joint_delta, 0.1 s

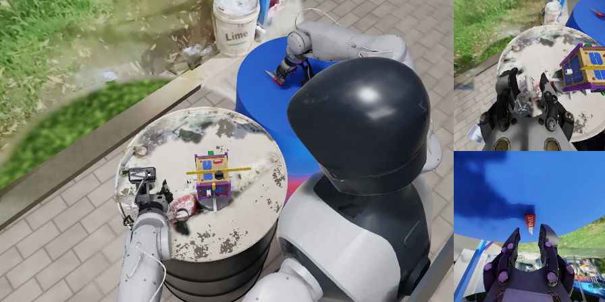R joints 24 -40 -48 -58 -149 -7 -50, 538 -491 65, 24 -4 -97, 14 99 0, 39. L joints -15 -16 29 -118 7 5 -5, 476 185 185, 68 -56 -47, -63 -78 0, 41. Camera -13 398 1192, 36 -37 -86, -72 -70 0

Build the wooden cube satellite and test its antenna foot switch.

R481490503516504512509499 L500500500500500500500501
